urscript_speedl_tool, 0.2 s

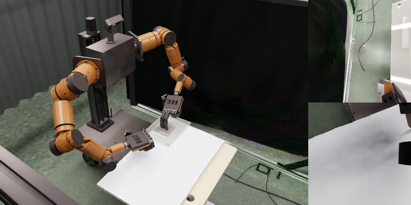R -68 1306 1383, 7 97 25, -99 3 16, 0, tips -102 -86 136, -84 -92 126, -43 -76 100, -37 -90 42, -19 -109 34. L 130 1319 1742, 16 91 39, 25 35 -90, 151, tips -95 46 167, -183 203 102, -160 227 99, -37 91 43, -18 109 35. Camera 1351, 0 56 83, 100 0 0

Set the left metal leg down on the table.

speedl(in_tool([0.007, 0.005, 0.011, 0.00, 0.00, 0.00]), a=5) # right
rq_move(255) # right
set_thumb([0.000, 0.000, 0.000]) # right
set_index([0.000, 0.000, 0.000]) # right
set_middle([0.000, 0.000, 0.000]) # right
set_ring([0.000, 0.000, 0.000]) # right
set_little([0.000, 0.000, 0.000]) # right
speedl(in_tool([0.000, 0.000, 0.000, 0.00, 0.00, 0.00]), a=5) # left
rq_move(0) # left
set_thumb([0.000, 0.000, 0.000]) # left
set_index([0.000, 0.000, 0.000]) # left
set_middle([0.000, 0.000, 0.000]) # left
set_ring([0.000, 0.000, 0.000]) # left
set_little([0.000, 0.000, 0.000]) # left
